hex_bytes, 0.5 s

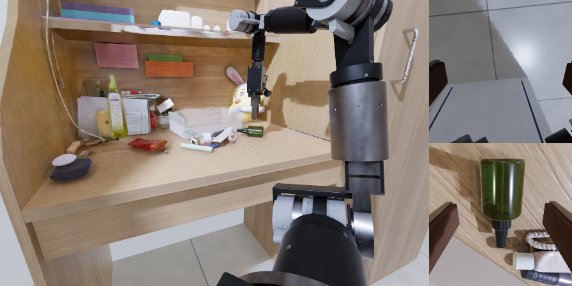R 148 130 745, 0 100 0, -32 0 -95, 55. L -355 315 -153, -3 100 -5, 28 -4 -96, 74. Base. Head -62 17. Camera 215, 0 31 95, 100 1 0

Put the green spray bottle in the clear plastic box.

80380497B7F87FA8173F1800800800800800800000800800800800800
